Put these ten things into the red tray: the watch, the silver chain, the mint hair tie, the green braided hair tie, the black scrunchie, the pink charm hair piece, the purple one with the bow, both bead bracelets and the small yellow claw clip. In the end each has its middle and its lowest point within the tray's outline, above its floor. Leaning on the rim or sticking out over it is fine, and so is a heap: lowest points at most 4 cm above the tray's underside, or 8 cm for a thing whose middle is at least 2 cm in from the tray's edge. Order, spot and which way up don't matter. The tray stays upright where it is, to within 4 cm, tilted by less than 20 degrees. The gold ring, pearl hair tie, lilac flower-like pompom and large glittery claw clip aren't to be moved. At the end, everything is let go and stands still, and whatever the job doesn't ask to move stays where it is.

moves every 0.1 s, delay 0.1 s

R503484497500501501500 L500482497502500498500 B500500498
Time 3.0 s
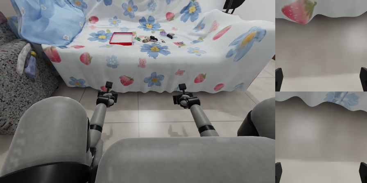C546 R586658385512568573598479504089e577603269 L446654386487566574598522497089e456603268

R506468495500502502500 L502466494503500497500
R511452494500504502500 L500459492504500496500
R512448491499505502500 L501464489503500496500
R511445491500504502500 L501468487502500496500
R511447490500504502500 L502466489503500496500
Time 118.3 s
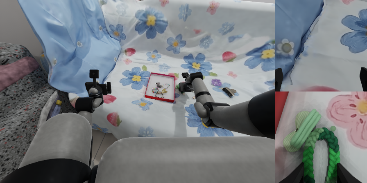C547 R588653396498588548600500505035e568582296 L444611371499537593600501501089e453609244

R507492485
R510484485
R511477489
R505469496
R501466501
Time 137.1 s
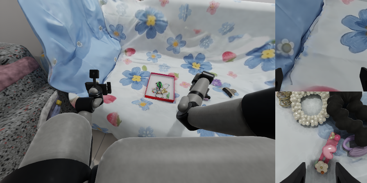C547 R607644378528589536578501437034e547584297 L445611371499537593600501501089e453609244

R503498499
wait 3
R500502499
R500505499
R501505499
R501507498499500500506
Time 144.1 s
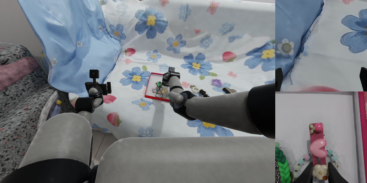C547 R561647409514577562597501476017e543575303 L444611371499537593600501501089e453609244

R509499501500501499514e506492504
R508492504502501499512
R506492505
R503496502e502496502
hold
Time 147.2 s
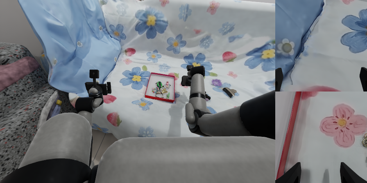C547 R591636396503582556600501494046e559589293 L444611371499537593600501501089e453609244

R537498487496494499505
R538497487496494498508
R538497488497494498506
R537496489498494499508
R535496490498494499505
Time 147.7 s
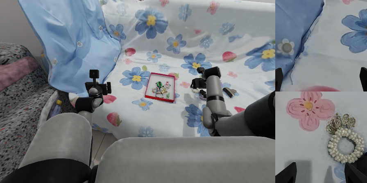C547 R608637389497586551600501504056e574588289 L444611371499537593600501501089e453609244

R524496494498496498500
R519496496499497498505
R517497497499496499505
R518498495499496499500
R517497496499497499500
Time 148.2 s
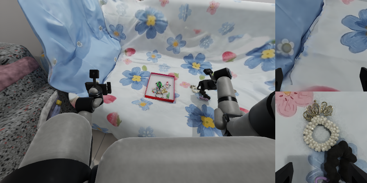C547 R619637385495588548599500511063e582585287 L444611371499537593600501501089e453609244

R511496499
R508499499
R506500501500498500500
R507501500
R508500499
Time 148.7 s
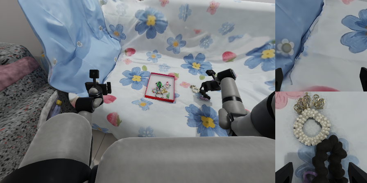C547 R623639384493589546599500514063e585584287 L444611371499537593600501501089e453609244

R507500500501498499500
R507500500
R505499499
R503498500
R502497501
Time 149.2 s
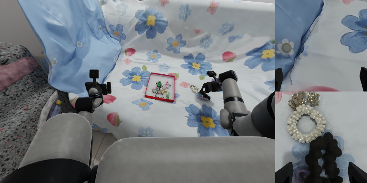C547 R625640384493589546599500515063e586583287 L444611371499537593600501501089e453609244

R502497501
R502497501
R502497502
R502497501
R502498500
R501498501
R500499501
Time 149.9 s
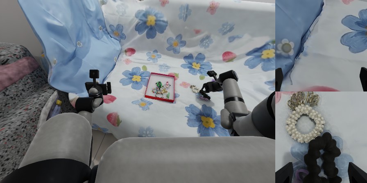C547 R625640384493588546599499516063e586583287 L444611371499537593600501501089e453609244

R500498501
hold
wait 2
R500508501500500500506
R501516503500500501506
R501521501
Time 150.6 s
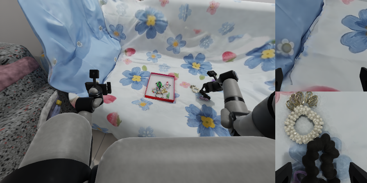C547 R626641384493588546599499516066e586582288 L444611371499537593600501501089e453609244

R497520502
R497513503
R498508502
R499505502
R498506502
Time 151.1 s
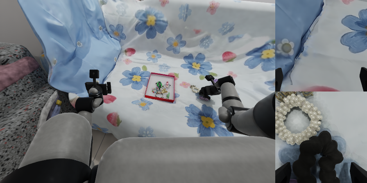C547 R626649384492588546599500516068e585580291 L444611371499537593600501501089e453609244

R498506501
R497504501
R498501501500500500460
R499500501500500500460
R498500501500500500460
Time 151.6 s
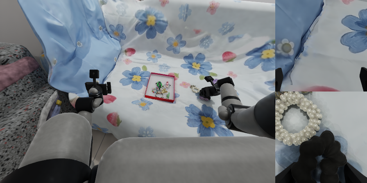C547 R626651384492588546599500516049e584579292 L444611371499537593600501501089e453609244

R498502500500500500460
R498502499500500500460
R498502499499500500460
R499489499
R499476500
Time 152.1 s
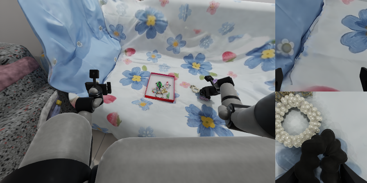C547 R626650385492588546599500516045e585579292 L444611371499537593600501501089e453609244

R499468501
R504470497
R504484495
R502498496
R500504496
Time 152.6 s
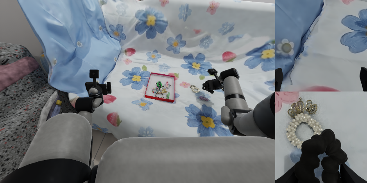C547 R626637386492588548599500516045e586581289 L444611371499537593600501501089e453609244

R500503496
R500501497
R501501497
R501501498
hold
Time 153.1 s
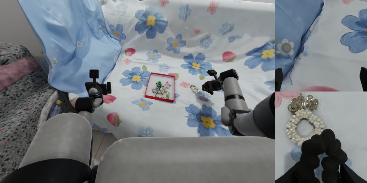C547 R625639385492588546599501516044e586581289 L444611371499537593600501501089e453609244

hold
hold
R495491500
R490483501
R478484504
R470490504501499500490
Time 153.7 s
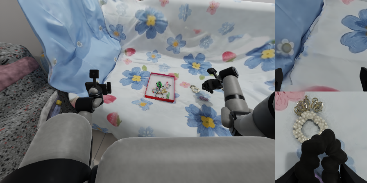C547 R623634385492588546599500516044e586582288 L444611371499537593600501501089e453609244

R463499502
R461503502500498501490
R461503504
R464500505
R463499505501499500490
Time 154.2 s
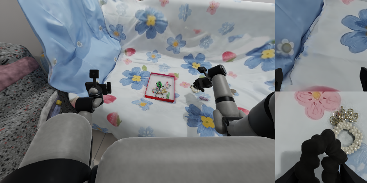C547 R605633386491588546598500518044e582587286 L444611371499537593600501501089e453609244

R462499504
R463500504
R463500504500499500490
R463499505
R464498505501499500490
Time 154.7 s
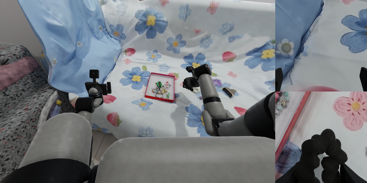C547 R587634388490589545598500521044e574591287 L444611371499537593600501501089e453609244

R462499505
R462499504
R462499504500499501490
R462498505
R463498505501499500490
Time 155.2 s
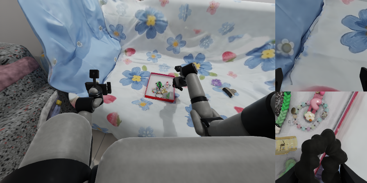C547 R568634390489588545597500523044e565592288 L444611371499537593600501501089e453609244

R462498505
R462500503
R463500503500499501490
R462500504500498501460
R463501504500499500464
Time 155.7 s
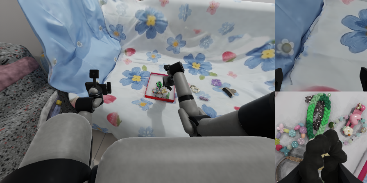C547 R550633392488588546597500525037e555592290 L444611371499537593600501501089e453609244

R464507504500499500464
R465512504501499501464
R478516502
R488517501
R498514501500501500509
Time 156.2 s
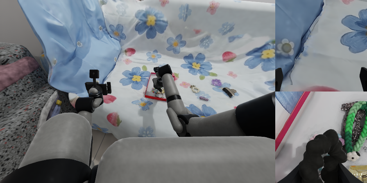C547 R535639393487588546596501527037e545591291 L444611371499537593600501501089e453609244

R500513500
R499506501500500500521
R500501501500501500520
R500498502501501500512
R500498502
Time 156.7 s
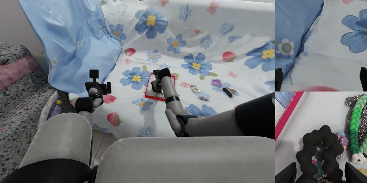C547 R535644392487588545596501527056e543591290 L444611371499537593600501501089e453609244

R500498502
hold
R500491500
R501484498
R501478496
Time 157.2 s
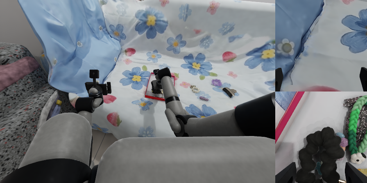C547 R535642392487588546597501525056e543592290 L444611371499537593600501501089e453609244

R502478496
R503487497
R502495500
hold
hold
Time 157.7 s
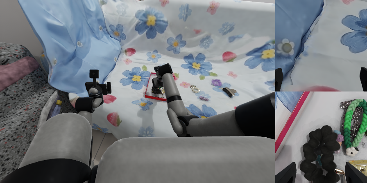C547 R535636391487588546597501525056e545592290 L444611371499537593600501501089e453609244

R500498500
R500498500
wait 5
R510499498500497500500
R520499496500495500500
R533499494500495499500
R537500492500494499500
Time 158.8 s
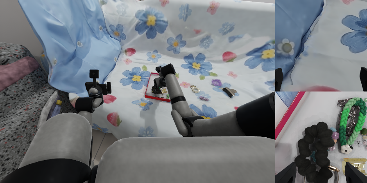C547 R540636390485588545595501531056e552593289 L444611371499537593600501501089e453609244

R538499491500493499500
R537499492500492499500
R537499493500492499496
R537498493501493500500
R538498493501493500500
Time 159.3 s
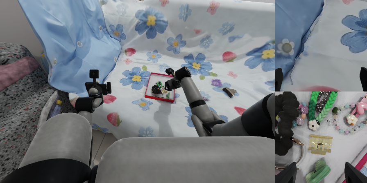C547 R558636386479588542590501543054e570594285 L444611371499537593600501501089e453609244

R538499493500493499500
R537503490499493499500
R537501490500493500500
R537500490500493500500
R536502490500492500500
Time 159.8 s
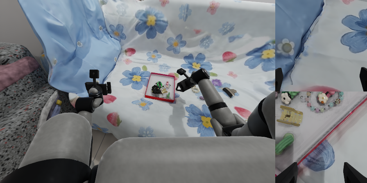C547 R576634383475588540584500554052e585591279 L444611371499537593600501501089e453609244

R535502490500492500500
R537502490499493500500
R537503489499493500495
R536502490500493500500
R536502490499493500500
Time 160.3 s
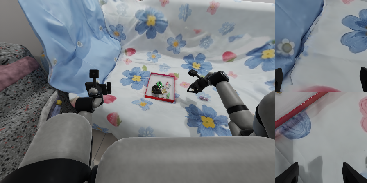C547 R594634379469588536575499566049e595587275 L444611371499537593600501501089e453609244

R536503489499493500500
R536501490500493500500
R535499492500494500500
R521501494500496500500
R516499497501497500500
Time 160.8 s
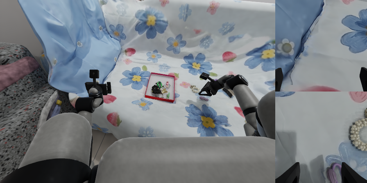C547 R611636374466589531567500574047e601582273 L444611371499537593600501501089e453609244

R515500498501496501500
R519503496500497501500e507488504
R516500498501497500500e507488503
R509497501
R504501502
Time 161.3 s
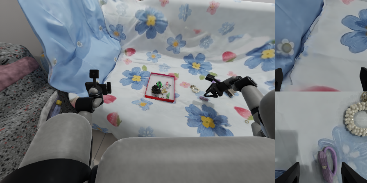C547 R619637372464589529563500578047e603579274 L444611371499537593600501501089e453609244

R502506501
R502508500500499501500
R501506501
R500504503
R500505503
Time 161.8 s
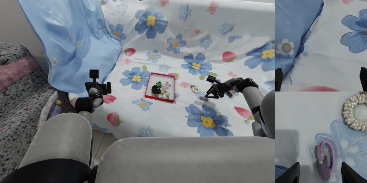C547 R621639372463589528562501578047e603578275 L444611371499537593600501501089e453609244

R499505502
R498502502
R498500502
R499500502
R499500502
R499500502
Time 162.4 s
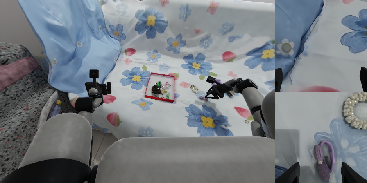C547 R622641372463589528562501579047e603577276 L444611371499537593600501501089e453609244

R499500502
R499500501
hold
R500498501
hold
R501507502501499500500
R503515503
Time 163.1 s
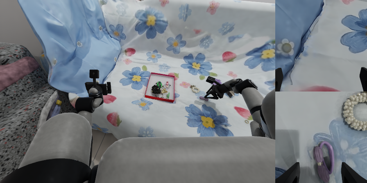C547 R622641372463588529562500579047e602578276 L444611371499537593600501501089e453609244

R501519501
R498517501
R498511502
R499507502
R498504502
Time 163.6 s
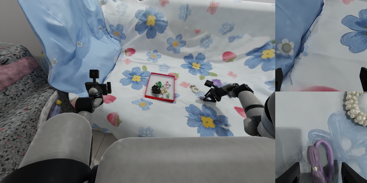C547 R623650372463588529561500579047e599576281 L444611371499537593600501501089e453609244

R498503501
R499501501500500500460
R500500500500500500460
R500499500500500500469
R500499500500500500477
